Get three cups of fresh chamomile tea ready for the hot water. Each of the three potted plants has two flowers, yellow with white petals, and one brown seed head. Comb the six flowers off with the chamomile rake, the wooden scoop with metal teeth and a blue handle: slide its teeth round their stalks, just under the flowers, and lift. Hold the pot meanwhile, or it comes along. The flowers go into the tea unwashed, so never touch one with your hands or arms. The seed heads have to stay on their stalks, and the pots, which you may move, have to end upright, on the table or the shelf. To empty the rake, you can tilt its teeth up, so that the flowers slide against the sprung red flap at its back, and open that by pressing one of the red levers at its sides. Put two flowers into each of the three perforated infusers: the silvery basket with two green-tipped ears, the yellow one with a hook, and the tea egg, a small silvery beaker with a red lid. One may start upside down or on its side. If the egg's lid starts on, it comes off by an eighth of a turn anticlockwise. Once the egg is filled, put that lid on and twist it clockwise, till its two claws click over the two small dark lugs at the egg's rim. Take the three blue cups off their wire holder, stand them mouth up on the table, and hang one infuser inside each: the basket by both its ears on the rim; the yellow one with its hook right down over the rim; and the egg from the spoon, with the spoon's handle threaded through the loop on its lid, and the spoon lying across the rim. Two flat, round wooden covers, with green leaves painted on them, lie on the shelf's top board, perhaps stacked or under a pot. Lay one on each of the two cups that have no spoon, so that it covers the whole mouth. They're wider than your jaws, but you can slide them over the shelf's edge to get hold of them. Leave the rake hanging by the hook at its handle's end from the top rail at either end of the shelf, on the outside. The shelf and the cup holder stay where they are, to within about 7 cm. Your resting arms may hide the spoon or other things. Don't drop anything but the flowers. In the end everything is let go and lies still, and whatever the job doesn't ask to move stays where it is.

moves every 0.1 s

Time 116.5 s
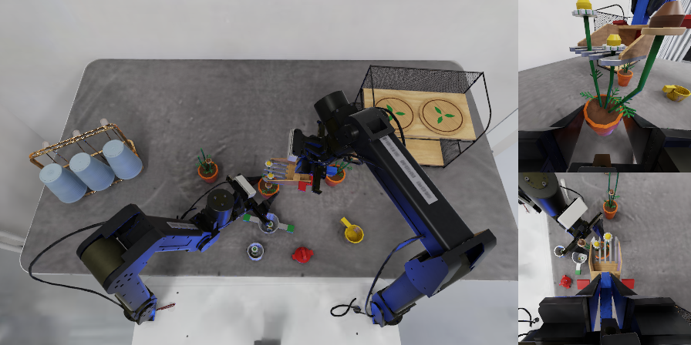C566 R523674327457590507517501599014 L509704328574530560563499422059

R492499501
R491499501
R491499501
R495499501
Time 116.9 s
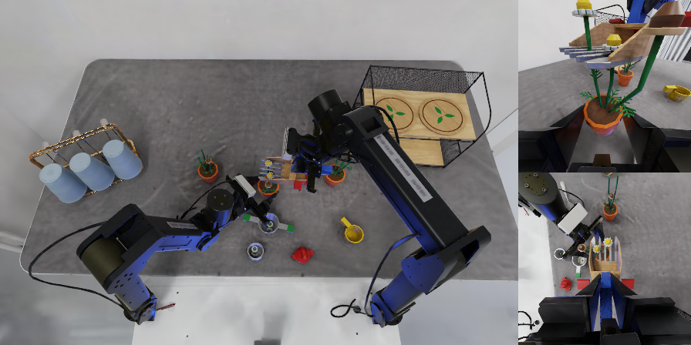C566 R521674327457590507517501599014 L509704328574530560563499423059

R498500501
hold
hold
R499496500
R499491500
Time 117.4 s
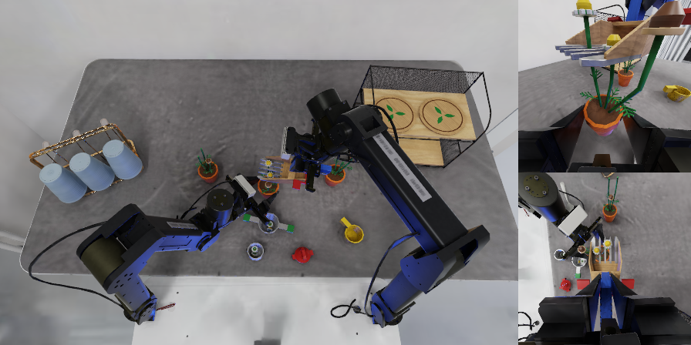C566 R520673328457590507517500599014 L509704328574530560563499423059

R500489499
R500489499
R499488498 L499503499
R499486498 L498505498
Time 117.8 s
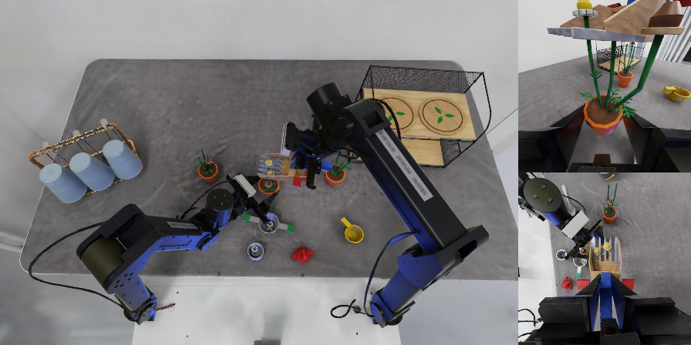C566 R520668328458590508517500599014 L509704328574530560563499422059

R499486498 L498503499
R499487498
R499483498
R499480497
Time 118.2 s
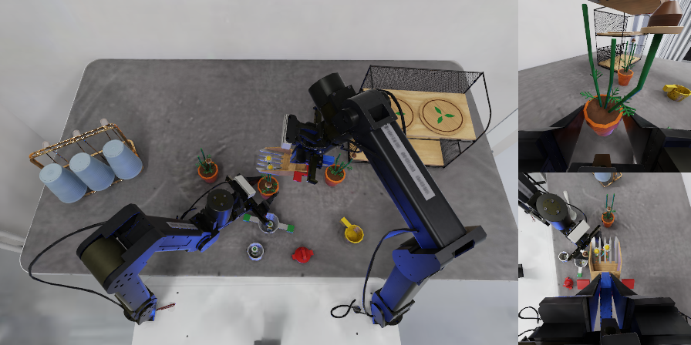C566 R520662329457590509517499599014 L508705328574531560563499422059

R500488496 L500498501
R501497496
R500502497
R499501498
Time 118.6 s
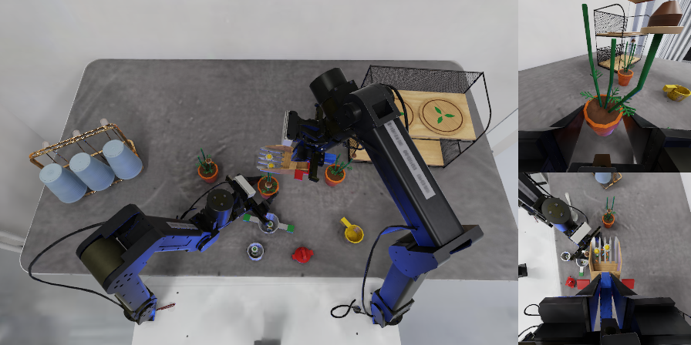C566 R520660328457590508517500599014 L508704328574530560563499422059

R499500498
R499501498
hold
R509508492501502505490 L504504510501499500490
R520516485502505509490 L507508521501498500490
R524516486505507512490 L507510527500497500490
R522514488507507513490 L508507531500496500490
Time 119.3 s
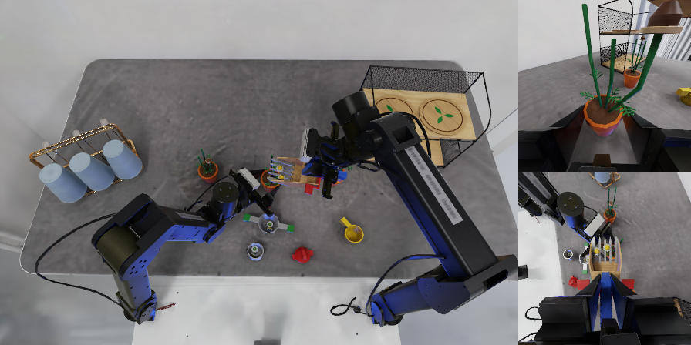C566 R528667321450586511523501597014 L511707336572530562565500424059

R521515488507506512490 L509504535500496500490
R521515488507506512490 L509505536499496501490
R512508494506504509490 L504507523499497501490
R513507493506504508490 L505508522499497501490
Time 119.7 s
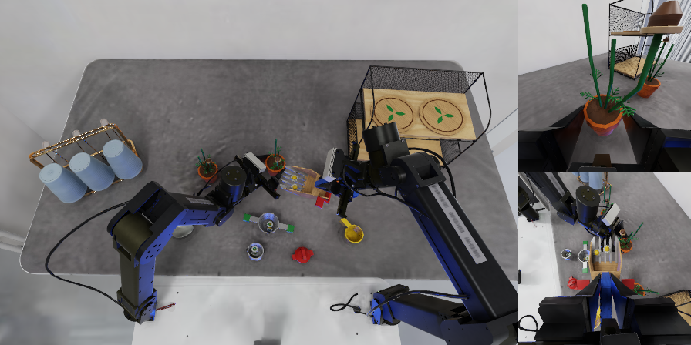C566 R536673316441578520531499595014 L515707348570530565568500427059

R517511489506505510490 L508507530499497501490
R524516485506506511490 L509506537499496501490
R513508492505503508490 L504507524499497501490
R513508492506502508490 L504509522498497501490
